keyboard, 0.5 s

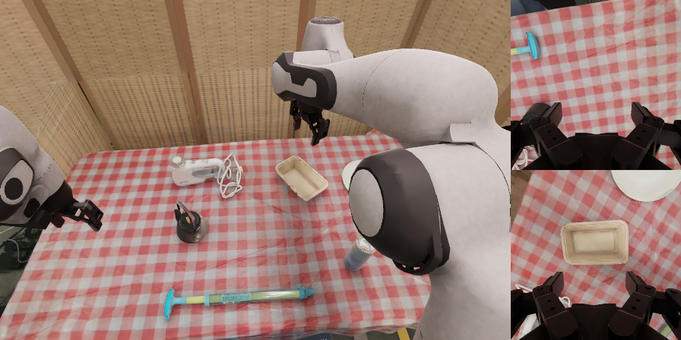R 155 580 634, 1 100 0, 55 -1 -83, 75. L -409 582 324, 0 100 0, -99 0 10, 85. Camera 834, 0 76 65, 100 0 0

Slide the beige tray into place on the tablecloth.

R> d2 f60 w1 x1 L> x1
